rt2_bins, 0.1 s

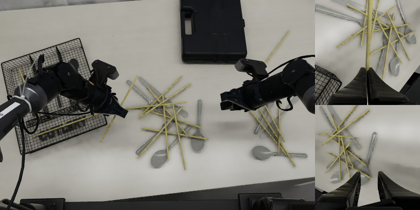R 276 -216 131, 7 46 -89, 12 -89 -45, 25. L 272 89 125, 1 -47 -89, -55 -74 38, 3. Camera -2 0 849, 37 -3 -93, -3 -100 2

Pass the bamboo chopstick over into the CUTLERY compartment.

0 132 118 126 120 128 130 188 126 139 126 136 124 118 255
